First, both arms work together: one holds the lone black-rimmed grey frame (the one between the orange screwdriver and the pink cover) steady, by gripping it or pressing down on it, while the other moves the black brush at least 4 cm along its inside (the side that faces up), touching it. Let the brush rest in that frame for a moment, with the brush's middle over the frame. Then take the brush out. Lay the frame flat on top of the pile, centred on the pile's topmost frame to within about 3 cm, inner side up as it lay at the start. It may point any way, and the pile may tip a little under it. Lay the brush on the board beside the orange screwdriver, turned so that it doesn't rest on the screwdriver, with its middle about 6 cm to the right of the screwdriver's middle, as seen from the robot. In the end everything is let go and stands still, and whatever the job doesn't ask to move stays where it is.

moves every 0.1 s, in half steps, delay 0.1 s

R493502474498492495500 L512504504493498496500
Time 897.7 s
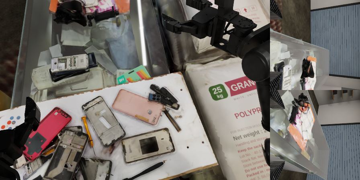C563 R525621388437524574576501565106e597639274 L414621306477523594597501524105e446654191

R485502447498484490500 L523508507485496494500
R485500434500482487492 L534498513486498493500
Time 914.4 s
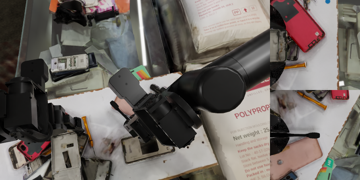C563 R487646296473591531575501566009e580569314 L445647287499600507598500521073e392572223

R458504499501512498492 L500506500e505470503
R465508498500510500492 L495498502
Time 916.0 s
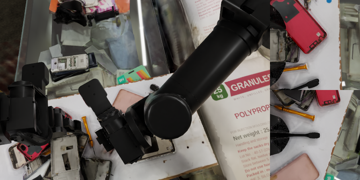C563 R475653295476591533582500557009e559563315 L445647287498600507598500520073e394565224

hold
hold
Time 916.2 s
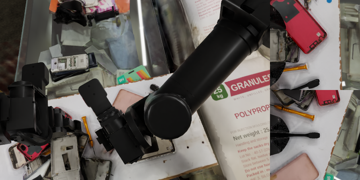C563 R475653295476591533582500557009e559563315 L445647287498600507598500520073e394565224

hold
hold
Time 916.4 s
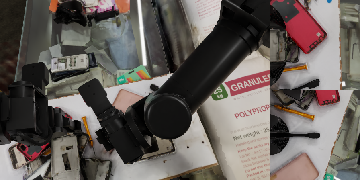C563 R475653295476591534582500557009e559563314 L445647287498600507598500520073e394565224

hold
R500500500500500500524 L500500500500500500525
R500500500500500500524 L500500500500500500525
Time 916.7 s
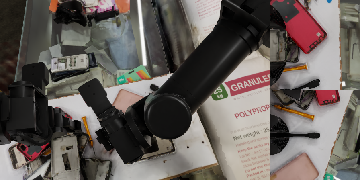C563 R475653295476591534582500557018e559563314 L445647287498600507598500520082e394565224

R500500500500500500519 L500500500500500500520
R500500500500500500507 L500500500500500500509
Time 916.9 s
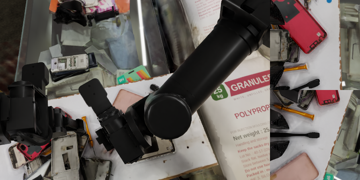C563 R475653295477591534582500557030e559563314 L445647287498600507598500520097e394565224

hold
hold
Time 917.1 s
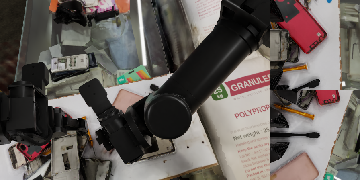C563 R475653295477591534582500557031e559563314 L445647287498600507598500520098e394565224

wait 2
R498478499 L495480504
R498456499 L491462509504500500500
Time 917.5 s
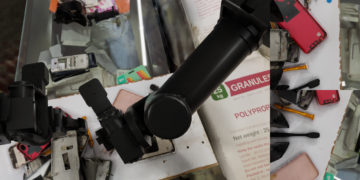C563 R476653295477592533582500557031e559562314 L445646287499600506598500520098e394564223

R496434503 L461444507506498501500
R496428503 L437434496506498501500
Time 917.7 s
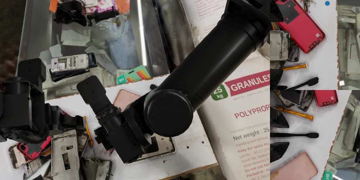C563 R476645294478592533582500557031e561558313 L441640287498600508598500520098e393562219

R495452504 L454458501
R495480504 L485484503e500488491
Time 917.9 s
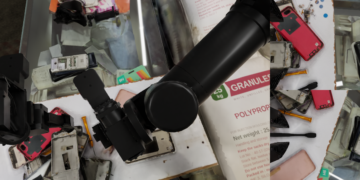C563 R475641295477591533582500557031e562557313 L437636287498599510598500521098e392561217

Le503490499
hold
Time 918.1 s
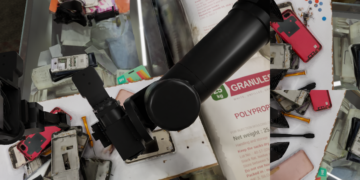C563 R475641295477591533582500557031e562557313 L437636287498599510598500521098e392560217

hold
hold
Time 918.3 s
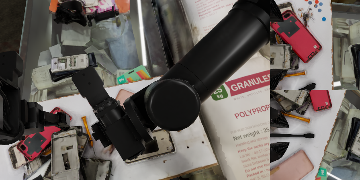C563 R475641295477591533582500557031e562557313 L437636287498599510598500521098e392560217

hold
hold
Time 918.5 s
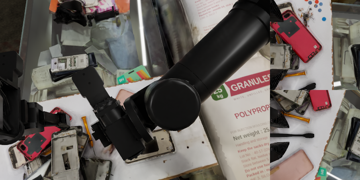C563 R475641295477591534582500557031e562557313 L437636287498599510598500521098e392560217

hold
hold
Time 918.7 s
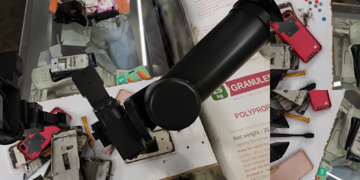C563 R475641295477591534582500557031e562557313 L437636287498599510598500521098e392560217

hold
hold
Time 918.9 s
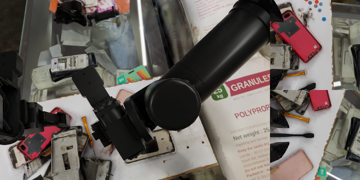C563 R475641295477591534582500557031e563557313 L437636287498599510598500521098e392560217

hold
hold
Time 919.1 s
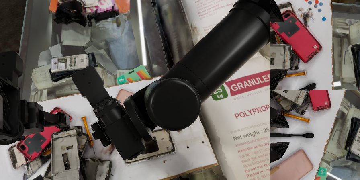C563 R475641295476591534582500557031e563557313 L437636287498599510598500521098e392560217

hold
hold
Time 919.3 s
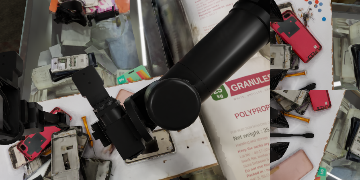C563 R475641295477591534582500557031e563557313 L437636287498599510598500521098e392560217

done
